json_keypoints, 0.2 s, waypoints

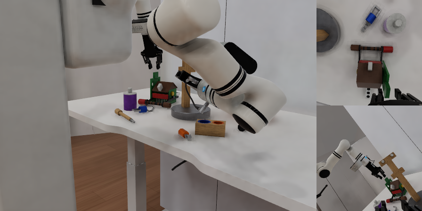R 260 -98 160, 47 88 2, 74 -38 -55, 36. L 482 256 159, 29 6 -95, -30 95 -3, 31. Camera -362 -607 282, 69 68 -24, 70 -71 0
{"right": {"points": [203.9, -203.9, 157.4, 239.3, -87.2, 175.5, 281.2, -108.8, 144.5]}, "left": {"points": [446.9, 249.2, 273.6, 474.5, 280.3, 158.2, 489.7, 231.6, 160.0]}}

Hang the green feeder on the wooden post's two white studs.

{"right": {"points": [204.0, -203.6, 157.5, 239.6, -87.0, 175.4, 281.1, -108.4, 144.8]}, "left": {"points": [448.6, 250.7, 271.8, 479.7, 283.8, 157.9, 492.9, 235.6, 158.5]}}
